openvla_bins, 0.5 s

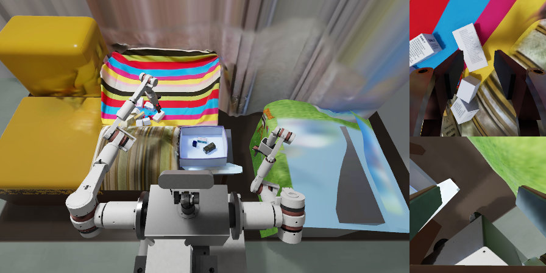R 335 139 1330, -2 53 85, 74 57 -34, 78. L -312 -180 1478, 5 43 90, 62 70 -37, 36. Camera 1284, 2 -53 -85

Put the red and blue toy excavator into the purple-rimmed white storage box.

128 128 128 128 128 128 255 78 122 151 127 134 145 116
